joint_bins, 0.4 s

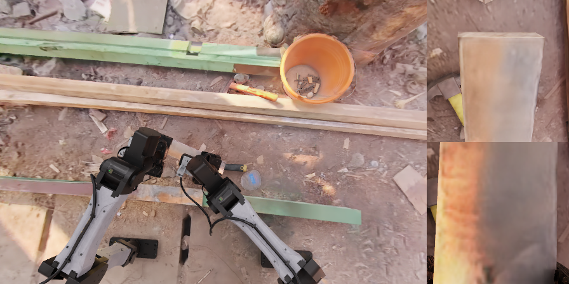R joints 47 110 96 -42 7 -32, 355 38 167, 46 32 -83, 88 -30 37, 63. L joints -21 100 100 -67 -1 -93, 379 168 214, 36 -12 -92, 87 -30 38, 94. Camera 285 -26 914, 19 4 -98, 6 -100 -3

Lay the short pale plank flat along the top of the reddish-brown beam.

128 128 128 128 128 128 59 131 138 111 155 132 133 255
